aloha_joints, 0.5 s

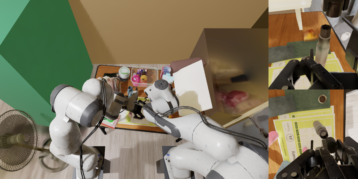R joints 21 -32 11 -164 8 131 -55, 278 -135 196, -3 0 -100, -98 20 3, 25. L joints -25 16 -7 -145 -98 120 -22, 287 -105 112, -24 -88 -41, -96 26 0, 63. Camera -92 5 1207, 47 -1 -88, -1 -100 1
[-0.437, 0.275, -0.120, -2.530, -1.705, 2.097, -0.380, 0.72, 0.362, -0.564, 0.193, -2.855, 0.141, 2.284, -0.957, 0.28]

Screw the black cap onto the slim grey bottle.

[-0.469, 0.360, -0.151, -2.457, -1.767, 2.122, -0.353, 0.72, 0.351, -0.594, 0.182, -2.875, 0.128, 2.303, -0.999, 0.00]
